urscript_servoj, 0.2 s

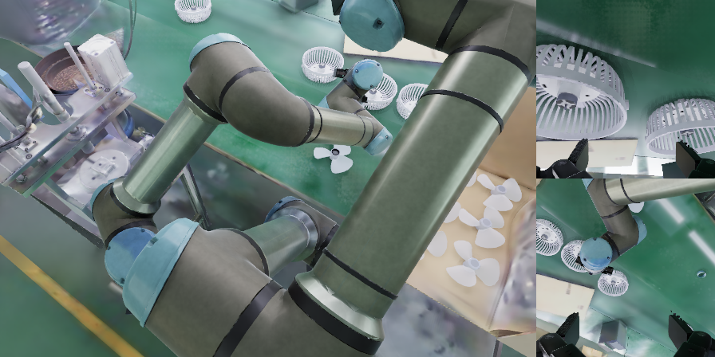R joints 54 -128 101 -95 -70 -39, 379 -229 514, 60 -1 -80, -13 98 -11, 87. L joints 31 -41 77 -165 -56 -35, 686 -347 101, 75 -14 -65, 19 98 0, 88. Camera -210 -40 864, 53 -1 -85, 0 -100 1
servoj([0.9367, -2.2341, 1.7697, -1.6629, -1.2264, -0.6872]) # right
rq_move(1) # right
servoj([0.5484, -0.7186, 1.3508, -2.8827, -0.9795, -0.6064]) # left
rq_move(0) # left

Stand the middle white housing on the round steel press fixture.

servoj([0.5484, -0.7186, 1.3508, -2.8848, -0.9795, -0.6064]) # left
rq_move(13) # left
